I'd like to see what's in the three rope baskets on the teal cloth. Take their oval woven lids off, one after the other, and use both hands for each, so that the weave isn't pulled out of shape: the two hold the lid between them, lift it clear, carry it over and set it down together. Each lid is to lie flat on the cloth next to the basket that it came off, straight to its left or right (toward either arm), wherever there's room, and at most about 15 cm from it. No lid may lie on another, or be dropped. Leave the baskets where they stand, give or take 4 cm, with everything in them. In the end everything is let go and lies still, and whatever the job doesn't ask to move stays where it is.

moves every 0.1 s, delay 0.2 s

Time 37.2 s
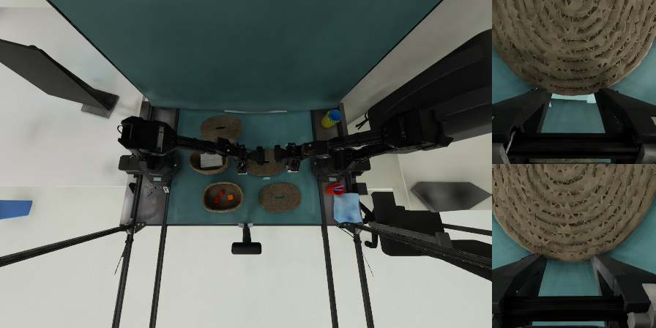C578 R560695292483599499497501600045 L501695290514599502504501400045

R499505499 L506488498500500495500
R499505499 L506488498500500495500
R500506499 L506488498500500495500
R499505499 L506488498500500495500
R499505499 L506488498500500495500
R499505499 L506488498500500495500
R499505499 L506488498500500495500
R505504499500500500504 L500490498500500495500
R511503499 L494492497500500495500
R510495500500499500509 L495485497500500495510
R510488500500499499507 L495478498500500497510
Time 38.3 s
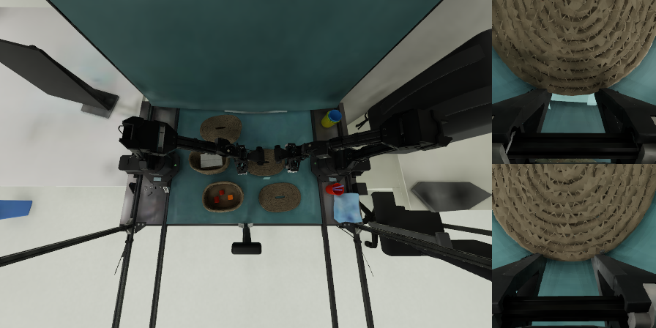C578 R559694292481598499497501600050 L501695290516599502504501400047

R508475501500500497516 L493464499500500498518
R505464503500500497513 L492450500500500498512
R497454508499501497507 L487440505500500497507
R491450512499501497500 L482437509500500497500
R480454520 L472439517500500497500
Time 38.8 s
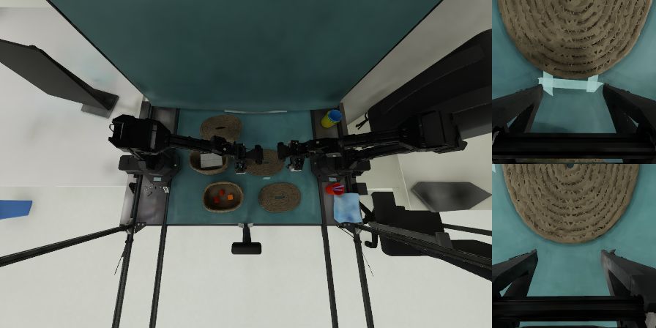C578 R559680293480598498495501600066 L498685290516599502504501400065

R473460524 L461447522
R471473526500500498500 L458460523500499497500
R471485525499499499500 L459471522500498496500
R471492523499498499500 L460478520500498496500
R470496524499498500500 L461483519500497495500
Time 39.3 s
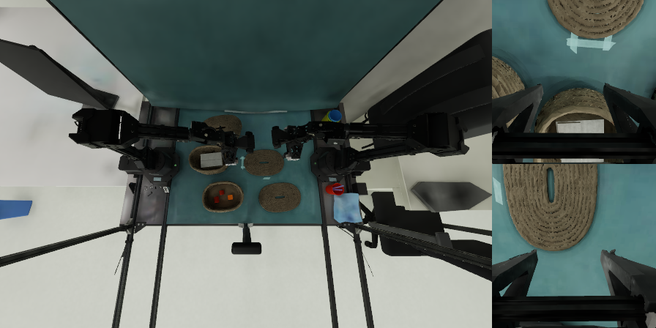C578 R547662303479598499494500600066 L486668299519598502505501400065

R469499524498497501500 L460486520500497495500
R469501525498498501500 L459489519500497495500
R469504525498498501500 L459492519500497496500
R469506525499498501500 L459496519500497496500
R469507525499498501500 L459497519500496496500
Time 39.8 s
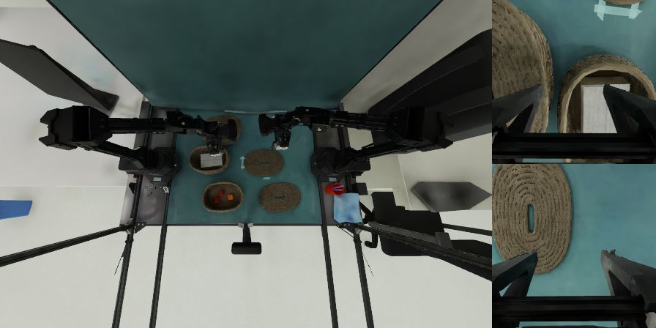C578 R532659314475597497490501599066 L471664309524597503509501400065

R468508525498498501500 L459499519500497496500
R468509525 L459501519500497497500
R468510524498499501500 L460503518500497497500
R469510524 L460504517500497498500
R471510522499499500500 L462505515
